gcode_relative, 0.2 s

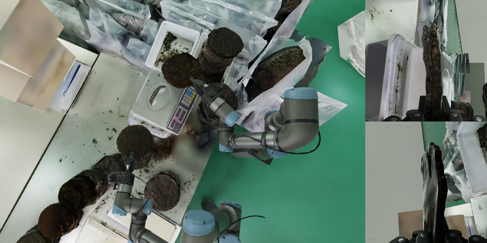R 597 -351 366, 94 -32 -15, -13 10 -99, 13. L 692 158 223, 41 -85 -33, 11 -32 94, 19. Camera 436 23 1415, 8 -15 -99, -86 -50 0

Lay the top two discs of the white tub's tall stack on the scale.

T1 G91 G1 X23.4 Y48.7 Z-25.4 A-0.5 B1.1 C-0.4 S0.0
T2 G91 G1 X7.3 Y29.2 Z-32.0 A0.5 B0.0 C-6.4 S0.2
